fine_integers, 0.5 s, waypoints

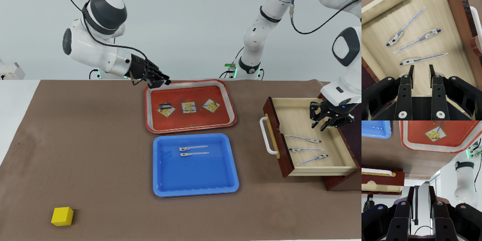R 442 -65 294, -20 76 -62, -97 -25 0, 20. L 609 472 230, 1 -2 -100, -46 -89 1, 27. Camera 1049 -38 875, -59 3 -81, 2 100 2
44213,-6515,29394,-19208,14803,9377,2015,60873,47228,22985,30403,-7331,169,2693

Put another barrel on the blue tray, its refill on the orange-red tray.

44216,-6517,29396,-19134,14830,9373,1988,59249,46267,23385,31417,-43,2,2739
